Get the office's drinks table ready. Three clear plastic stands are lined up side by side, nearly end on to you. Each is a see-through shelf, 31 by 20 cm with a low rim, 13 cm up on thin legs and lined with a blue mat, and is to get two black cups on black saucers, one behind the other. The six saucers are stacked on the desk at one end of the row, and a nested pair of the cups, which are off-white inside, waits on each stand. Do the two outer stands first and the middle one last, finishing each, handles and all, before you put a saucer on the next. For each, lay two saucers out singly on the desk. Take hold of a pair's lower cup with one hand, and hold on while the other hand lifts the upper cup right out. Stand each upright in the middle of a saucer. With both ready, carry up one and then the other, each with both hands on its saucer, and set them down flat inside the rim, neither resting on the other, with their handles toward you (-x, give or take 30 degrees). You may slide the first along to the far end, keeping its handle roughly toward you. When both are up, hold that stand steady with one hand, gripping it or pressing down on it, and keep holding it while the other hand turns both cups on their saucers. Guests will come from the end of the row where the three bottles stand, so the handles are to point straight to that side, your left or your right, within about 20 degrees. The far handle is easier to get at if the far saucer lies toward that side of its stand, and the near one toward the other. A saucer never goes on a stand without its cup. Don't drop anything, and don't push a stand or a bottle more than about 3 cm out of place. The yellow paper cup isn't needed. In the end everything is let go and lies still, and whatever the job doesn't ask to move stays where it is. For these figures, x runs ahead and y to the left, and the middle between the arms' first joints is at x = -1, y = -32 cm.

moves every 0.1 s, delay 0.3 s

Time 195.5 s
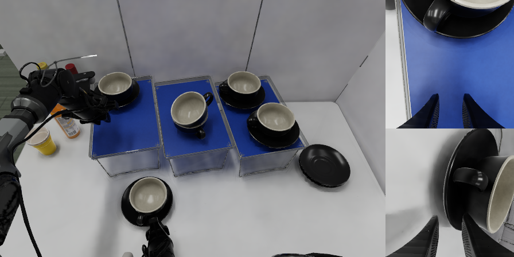C552 R473672299479563575482422560022 L434637362514593535598482508022

R495506498 L506494469500499487500
R491507497501502501500 L507495462499499485500
R493505498 L506495472500499488500
R494504498502502501500 L506502472499499487500
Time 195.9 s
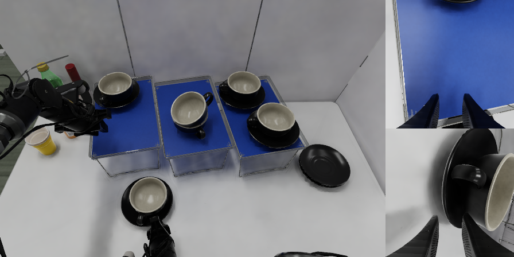C552 R473671299479563575481422560022 L436635352524591534595471508022

R494504499 L506509469498499486500
R493504499502502501500 L508513462498500484500
R495503499 L506509474499500487500
R497502499 L506515480499499488500
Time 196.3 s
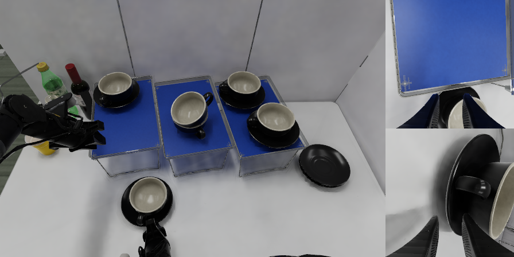C552 R470673298480562576482421559022 L438635339537587532590458510022

L505524483499499488500
L506533481498499486500
L504525488499499489500
L502526492500498490500
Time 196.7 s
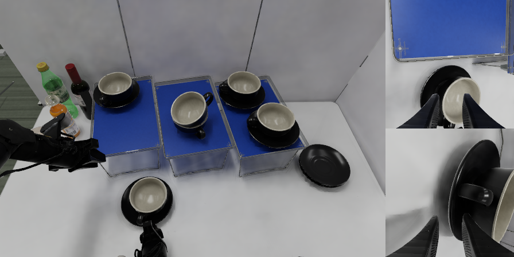C552 R469674298480561577482420558022 L439639330547583530584448512022

L501532491499497490500
L502539488498497489500
L501531492499498491500
L502531492499498491500
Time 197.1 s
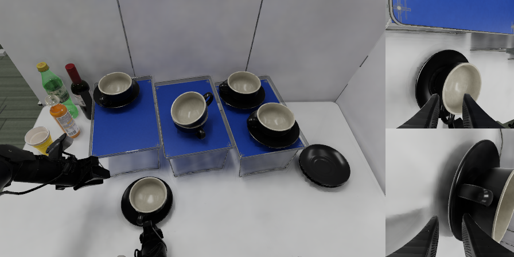C552 R469674298480560577483420558022 L441649323558577528577437514022

L502532492499497491500
L502533490498497491500
L501529492498497492500
L500520496499497495500
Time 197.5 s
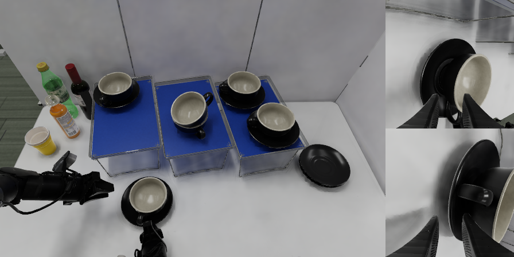C552 R469674298480560577483420558022 L443658319564572527571431516022

L500517497500497496500
L500516497499497496500
L500515497499498496500
L499514498499498496500
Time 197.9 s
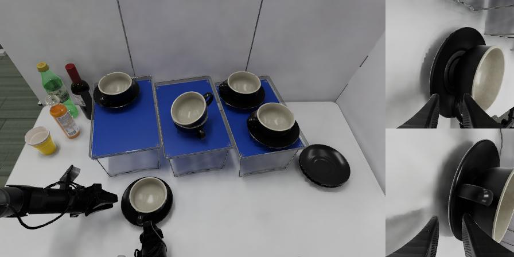C552 R469674298480560577483420558022 L444667315569568526565426518022

L499512498499498497500
L500511498499497497500
L500510497499497497500
L500509498499498497500
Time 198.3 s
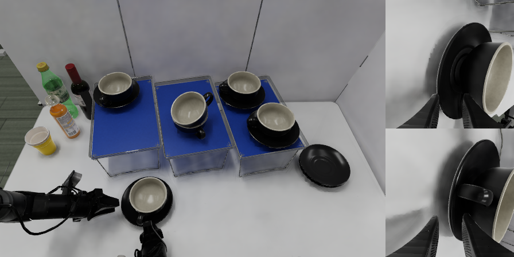C552 R469674298480560577483420558022 L444671314571566526563425519022

L499508499499498498500
L499507500499498498500
L499505500499498498500
L499504500499498498500
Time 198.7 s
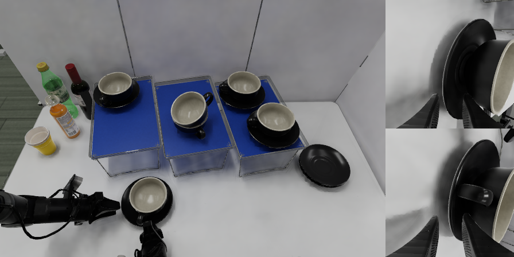C552 R469674298480560577483420558022 L444673313572564526561423519022

L500503500
L500503500
L500502501
hold
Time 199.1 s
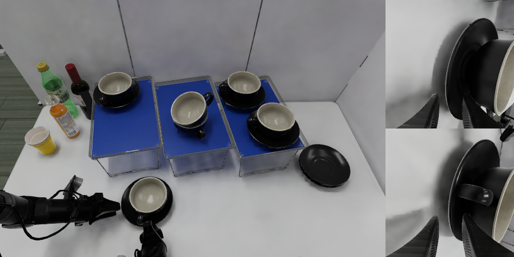C552 R469674298480560577483420558022 L444674313572564526561423520022

hold
hold
hold
hold
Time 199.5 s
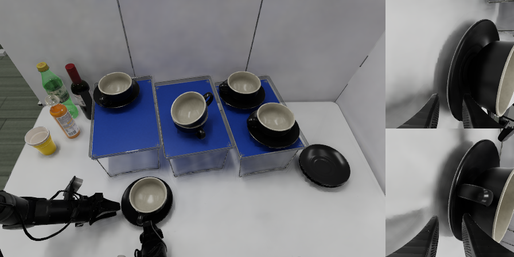C552 R469674298480560577483420558022 L444674313572564526560423521022

R499501502 L503502500
R499503505 L505503501
R498507510 L509507503
R496510513 L512510505
R496511516 L513512505
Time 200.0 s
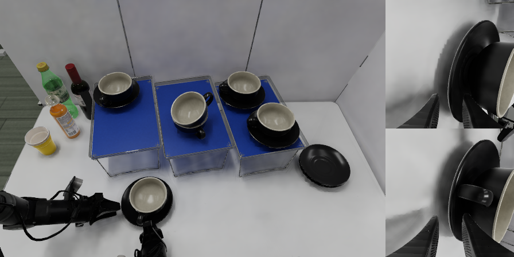C552 R468674298480560577483420558022 L444675313573563527559423522022

R495511515 L512512505
R495507510 L507509503
R496504506 L504506501
R497502503 L501504500
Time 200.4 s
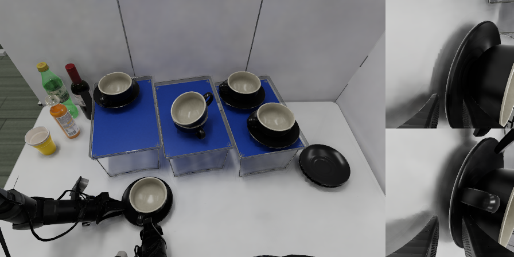C552 R468677301482560578483420558022 L448677315573562527558422522022

R497501502 L500503500
R497501502 L500502500
R498501502 L500502499
R499501502499499500478 L500502499500500502477
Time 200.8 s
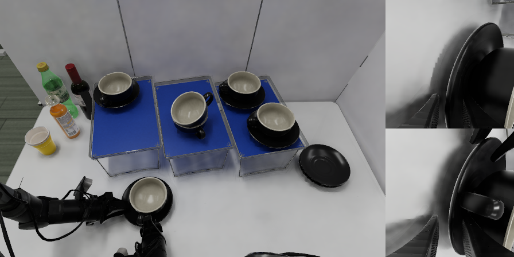C552 R467678303481560578483420557022 L449678315573562528558422522022

R499501501500499500478 L500501499500500501477
R500501500500500500491 L500500500501500501490
R500504497 L499501500499499501494
R499505497499498498500 L500501500499499500494
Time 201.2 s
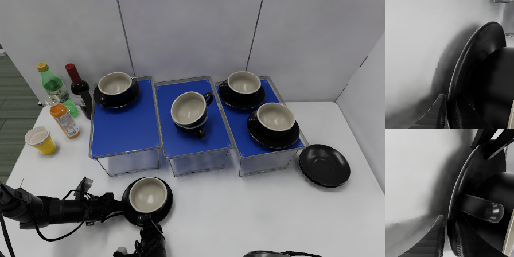C552 R467677304481559578486419558005 L449679315573563528560422519006

R499504497499498498500 L500501500499499500494
R500501497500498498496 L500498500
R500498498 L500495500
R500490498502498499496 L500487500500499497494
R500483499504498499496 L500480500501499496494
R501481498505499499497 L501478500502500495494
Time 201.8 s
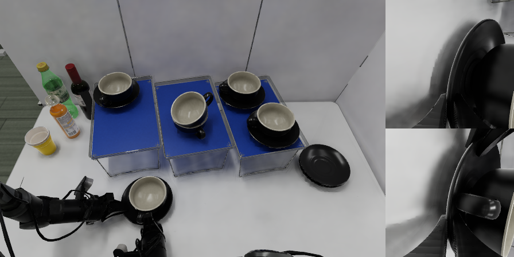C552 R467677304481559578487419558005 L449679316572563528560423519006

R501481497505498499497 L503476501503501494495
R502483498505499498497 L504479501504503494495
R503485499504499498497 L505481502505503494495
R503487499504499498497 L506483503506503494495
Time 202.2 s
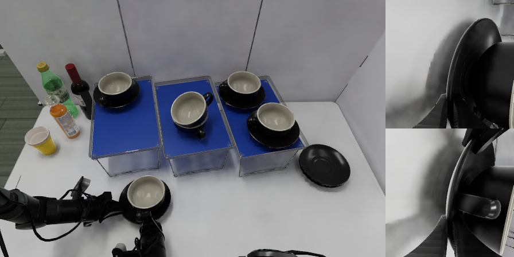C552 R466675304480559578487419557005 L448677314571565527560424525005

R503488499504500498497 L506483504506503495495
R503488499504500498497 L506484504506503495495
R503488500504500498497 L506484504506503495495
R502491499504499498497 L505486504505503495495
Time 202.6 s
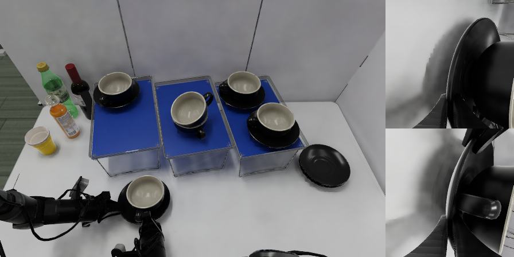C552 R466674304479559578487419557005 L448676314572564527559423526005

R501494499 L504490503504502496495
R500498499 L503494502503501498495
L501496502
R498501499 L501497502
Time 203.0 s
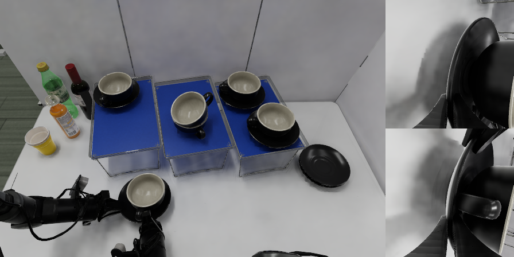C552 R467671304481556580486417554005 L449673314574561528557421522005

R498502499 L501498502
R499502499
R499502499
R499502499
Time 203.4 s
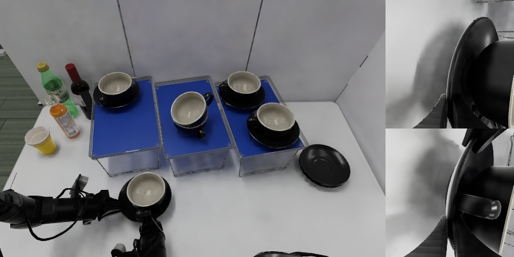C552 R467671304481555581486417554005 L449672314575560528556420521005

R499502499
R499502499
R499502498
R498498497 L500496500
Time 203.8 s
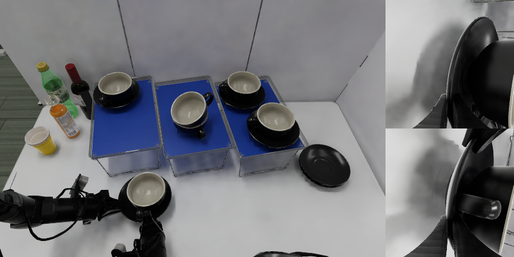C552 R468670305481555581486416553005 L449672315575560528556420521005

R498495497 L500492500500499499496
R497483496500496500497 L498480497500497499496
R497474495500495500497 L497471495500496498496
R496464494500493500497 L496461492499493498496
R496459493500492500497 L496457491498492498496
R497457497499491500497 L496455494498491498496
R497457500499490500497 L496455497497490498496
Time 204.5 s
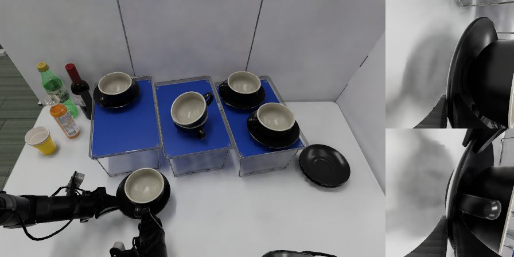C552 R467662305478553582484415550005 L449663314574559532555419520005

R497460511499491501497 L496459509497491498496
R496463520499492501497 L496461519497492498496
R494470529499493501497 L495469529497493499496
R492475535499494501497 L493474536497493499496
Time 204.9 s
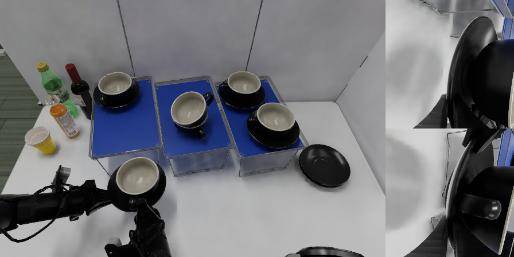C552 R467647306470552580480414548005 L448648314572558539553418524005

R493484526499496500497 L494484529498494499496
R491490528499496500497 L493490532497494499496
R490494533499496500497 L492493536497494500496
R491496528499497500497 L492496532497495500496
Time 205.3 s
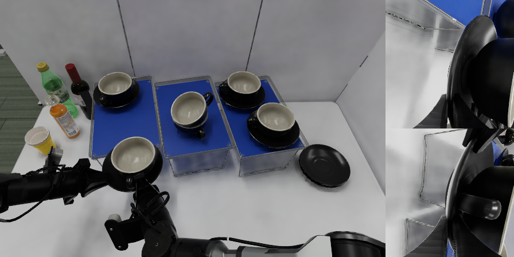C552 R466637316465551579478414546005 L447638323570557542551418526005

R489499531499497500497 L491499535498494500496
R489502534499497500497 L490502538497494500496
R490503529499497500497 L491503533497495501496
R490504532500497501497 L491504536498494501496
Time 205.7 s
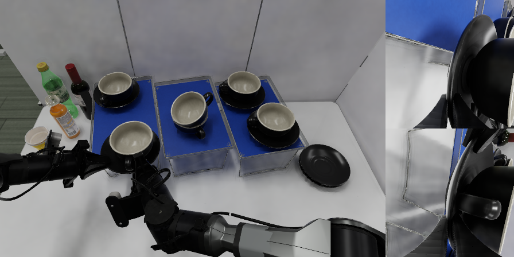C552 R465635324464551578477414546005 L445636330570558543551418527005

R489506536500496501497 L490506539498494501496
R490506529500497501497 L491506534498494501496
R490508530500497500497 L491508534498494501496
R490509531500497500497 L491510536498494502496
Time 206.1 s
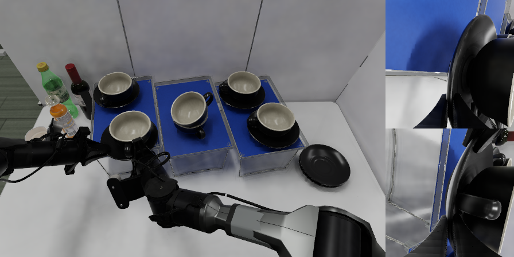C552 R463635334462551577476414545005 L443636340569558543551419529005

R491512529500497500497 L492512533497494503496
R492514524500497500497 L493514528497494504496
R494515513 L495516518497495505496
R495516506 L496517512497496506496
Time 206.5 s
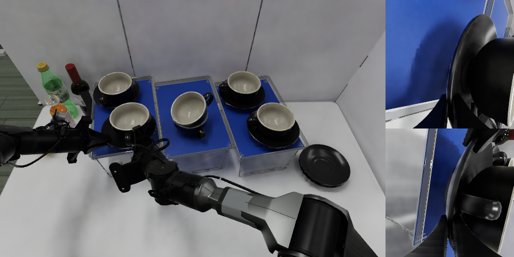C552 R461638344460551576475414545005 L441639350567559544550420532005

R496514503 L496516509497497506496
R496512502 L497515508497497506496
R496510501 L497513507498497505496
R496510500 L497513506498496504496
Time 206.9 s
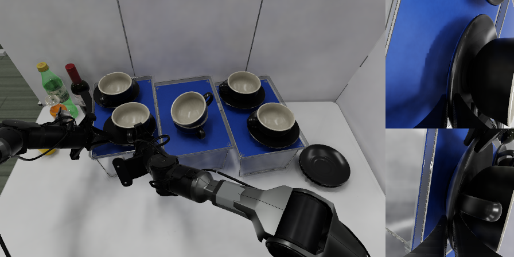C552 R460643349460551576476414545005 L440643354564563543553423535005

R496509499 L497513505498497504496
R497509499 L497513505498497503496
R497509498 L497512505498497503496
R497509498 L497513504497497503496
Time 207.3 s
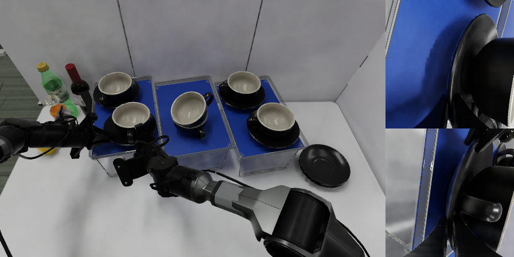C552 R460643349459550576476413544005 L440643354563564543554423535005

R497508498499498500514 L497512504498497503514
R496508497498498500510 L497510503498497503510
R497505497497500502507 L497508502498497502506
R502501501496505505500 L492503502500497501500
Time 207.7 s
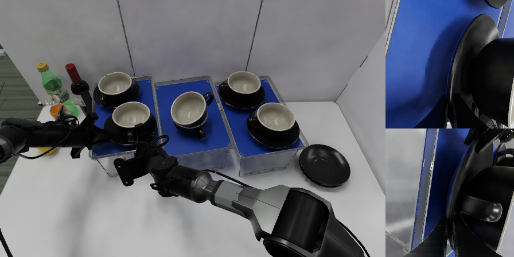C552 R460644350459550577474413543006 L440644355563565543554424535006

R504502502496506505500 L491502502
R504502502496505504500 L492502501
R507497497497504503500 L491497498
R509493492499503501500 L488491494
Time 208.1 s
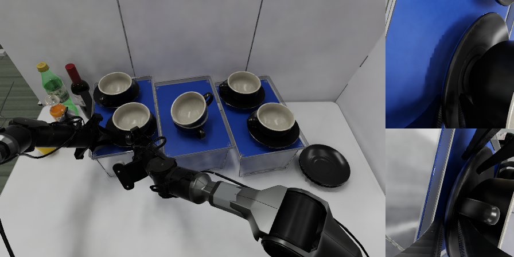C552 R458645349456550575469413540014 L442646355562566542555425537014

R513488486 L486485490
R516483483 L485478486
R514486488 L491481488
R512483499502503500500 L496486492
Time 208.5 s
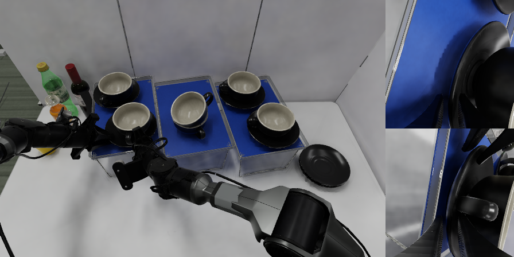C552 R459644347456551574474414543014 L438645355560567544554426539014

R510479508503504502500 L500491497
R510478511504504502500 L502492498
R510479512504503501500 L501492499
R510479512504503502500 L501492499
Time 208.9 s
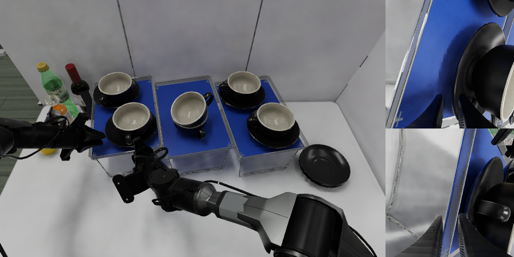C552 R460646340456554572471416546014 L434642352560567544554426539014

R508482510503503501500 L501494499
R506488508502502501500 L501496499
R504494506
R500496503
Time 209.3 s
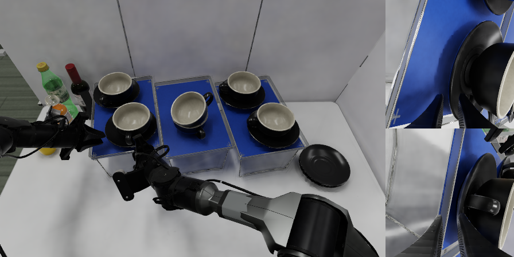C552 R461643341456552573473415545014 L435641352561567543554425539014

R499498501
R498498500
R498498500
R498499500
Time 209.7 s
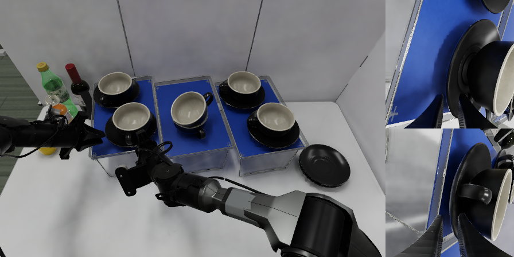C552 R462641342458552574473414544014 L435640352561566543554425538014

hold
hold
hold
R500501496498500501515 L498498502500499502507
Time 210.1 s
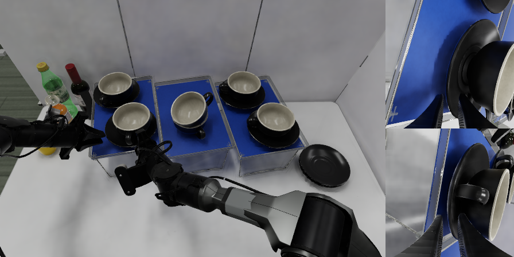C552 R462641342457551574474414544014 L435640352561566543554425538014

R500501492496500503515 L496495504500499504507
R499502483490499507508 L493489509501497508500
R498504475484498511500 L491485513501495512500
R494509473480498514500 L491484518501493515500
